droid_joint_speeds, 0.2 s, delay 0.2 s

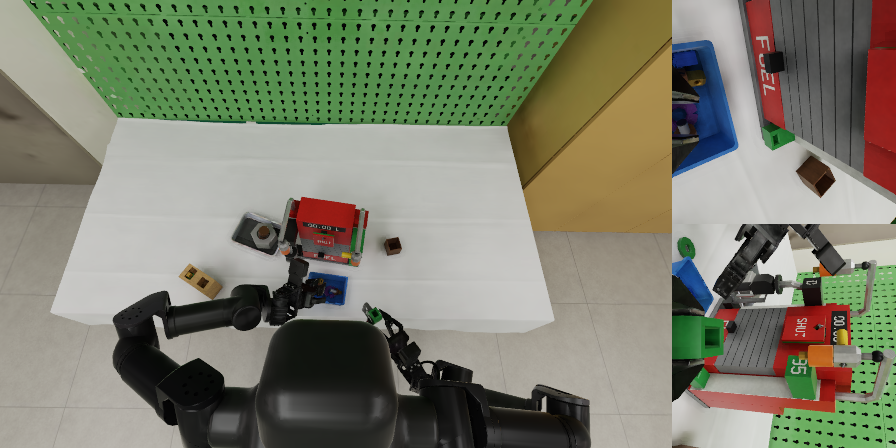R joints 13 -77 65 -132 -21 -28 -39, 248 -133 206, 82 55 -17, 56 -83 0, 28. L joints -46 58 -87 -128 94 14 42, 357 43 127, 51 -48 -71, -42 -86 29, 24. Camera 70 -6 1249, 42 0 -91, 5 -100 2

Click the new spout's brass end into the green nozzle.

[0.00, 0.00, 0.00, 0.00, 0.00, 0.00, 0.00, 1.00, 0.31, 0.21, 0.04, -0.20, -0.29, -0.33, 0.36, 0.76]
